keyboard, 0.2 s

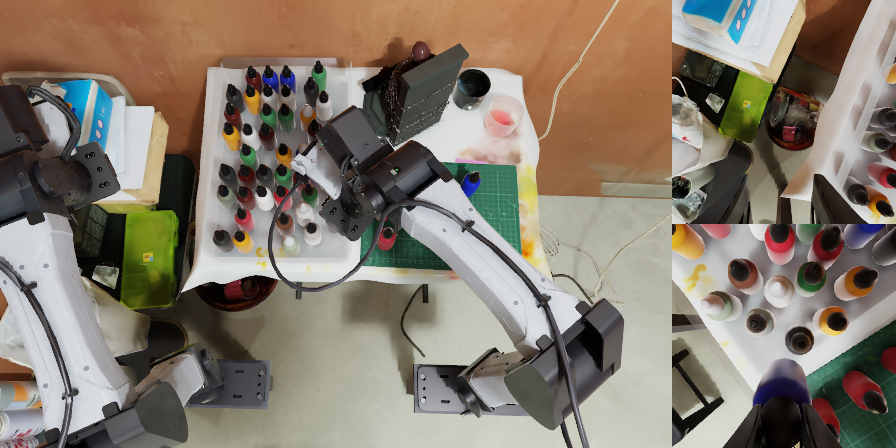R 5 714 257, -28 94 18, 58 2 81, 20. L -340 619 269, -19 88 44, 92 0 39, 31. Camera 897, 0 95 31, 100 0 0

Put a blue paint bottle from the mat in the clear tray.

R> a28 s3 q4 x20 L> x1
